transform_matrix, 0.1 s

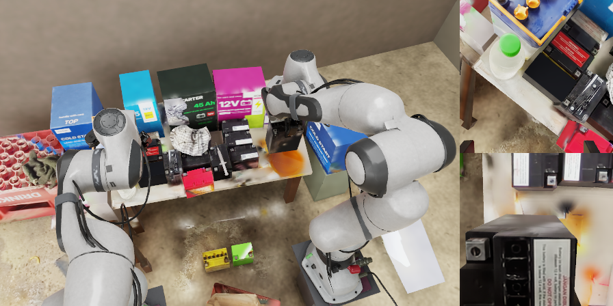R 439 -340 560, 0 2 -100, 99 -10 0, 68. L 375 194 698, 32 1 -95, 53 -83 17, 83. Camera -267 81 1669, 51 -15 -85, -29 -96 0
right matrix: 0.102 0.995 -0.002 0.439 0.994 -0.102 0.025 -0.340 0.024 -0.005 -1.000 0.560; gripper: 0.068
left matrix: 0.789 0.525 0.318 0.375 0.552 -0.834 0.007 0.194 0.269 0.170 -0.948 0.698; gripper: 0.083

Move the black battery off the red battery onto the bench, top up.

right matrix: 0.091 0.996 -0.007 0.440 0.996 -0.091 0.003 -0.344 0.002 -0.007 -1.000 0.516; gripper: 0.027
left matrix: 0.734 0.625 0.267 0.383 0.647 -0.762 0.006 0.157 0.208 0.169 -0.964 0.692
